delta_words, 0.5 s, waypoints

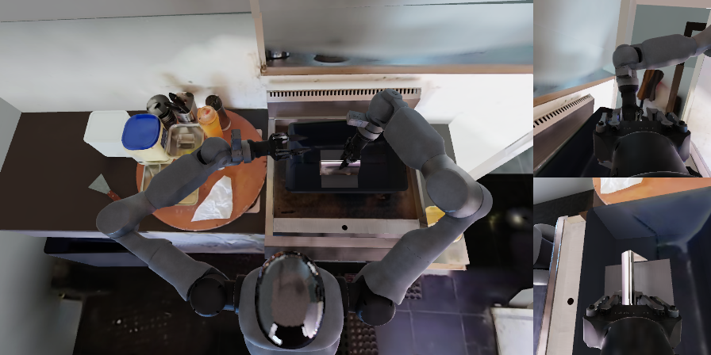R 199 1083 456, -35 90 -25, 3 28 96, 21. L 64 911 465, 99 9 14, 15 -17 -97, 46. Camera 1297, -7 93 36, 100 7 0

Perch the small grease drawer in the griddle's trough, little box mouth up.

R right 2 up 84 near 6 tipaway 23 ccw 4 tipleft 1 close 21 L right 7 down 3 away 5 tipnear 7 tipright 1 close 1
